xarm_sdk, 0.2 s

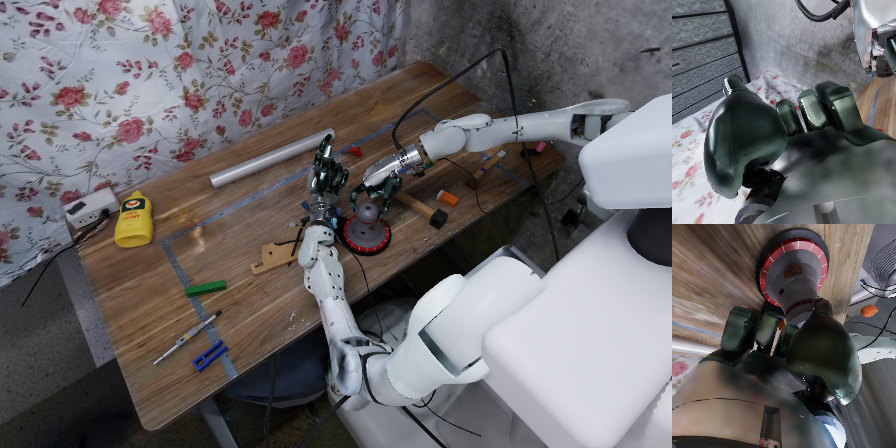R 447 -3 106, -37 59 -72, -84 -54 -1, 57, tips 37 -124 246, 39 -197 247, 37 -138 147, 59 -137 142, 72 -143 123. L 575 30 277, 7 -55 83, 72 -55 -42, 75, tips -42 130 233, -40 219 230, -9 153 138, 12 156 132, 27 165 118. Camera -57 482 1002, 47 -35 -81, -59 -80 0
right.set_servo_cartesian([447.2, -3.5, 106.1, -179.5, 44.2, -56.7])
right.set_gripper_position(508)
right.move_thumb(37.4, -124.4, 246.0)
right.move_index(38.8, -196.7, 247.2)
right.move_middle(36.8, -137.6, 146.5)
right.move_ring(59.1, -137.0, 141.9)
right.move_little(72.5, -143.1, 123.0)
left.set_servo_cartesian([574.6, 30.1, 277.4, -26.8, 21.0, -137.4])
left.set_gripper_position(674)
left.move_thumb(-41.8, 130.0, 233.3)
left.move_index(-40.4, 219.3, 230.4)
left.move_middle(-9.2, 153.0, 137.5)
left.move_ring(12.3, 155.6, 131.6)
left.move_little(26.6, 165.2, 118.3)

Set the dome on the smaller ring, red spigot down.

right.set_servo_cartesian([446.2, -2.7, 99.6, -179.7, 44.3, -56.8])
right.set_gripper_position(118)
right.move_thumb(37.3, -124.2, 246.1)
right.move_index(38.9, -196.5, 247.2)
left.set_servo_cartesian([574.5, 30.1, 277.2, -26.8, 21.0, -137.4])
left.set_gripper_position(698)
left.move_thumb(-41.6, 130.5, 233.4)
left.move_index(-40.2, 218.7, 230.5)
left.move_ring(12.3, 155.7, 131.5)
